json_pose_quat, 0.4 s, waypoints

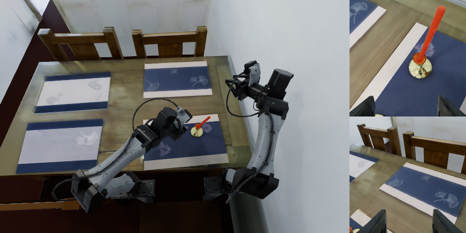R 343 -223 406, 76 58 -29, 57 -81 -11, 42. L 238 -17 241, 52 -55 -65, -78 -61 -12, 55. Camera -144 28 1004, 48 -2 -88, -4 -100 0
{"right": {"position": [0.343, -0.223, 0.406], "rotation": [0.223, -0.774, -0.210, -0.555], "gripper": 0.042}, "left": {"position": [0.238, -0.017, 0.241], "rotation": [0.132, 0.806, -0.421, 0.395], "gripper": 0.055}}

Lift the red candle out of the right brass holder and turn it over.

{"right": {"position": [0.351, -0.212, 0.440], "rotation": [0.255, -0.698, -0.258, -0.617], "gripper": 0.041}, "left": {"position": [0.241, -0.063, 0.242], "rotation": [0.146, 0.748, -0.476, 0.438], "gripper": 0.054}}
